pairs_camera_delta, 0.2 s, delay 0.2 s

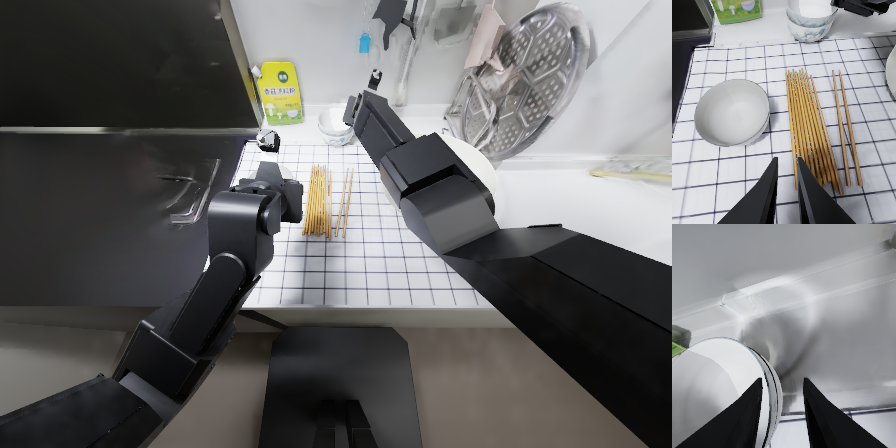R 68 -319 657, -7 -29 95, 95 27 15, 33. L -96 -66 427, 11 -33 94, 99 12 -7, 15. Base. Camera 483, 0 -50 -86

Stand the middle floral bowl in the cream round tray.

R: position x=-6 y=+0 z=-1 rotation rx=+0.1 ry=-0.2 rz=-0.6 grip=-33 | L: position x=+0 y=+0 z=+0 rotation rx=-0.1 ry=+0.0 rz=-0.1 grip=+1 | base forward=+0 left=+0 turn_left=+0.0
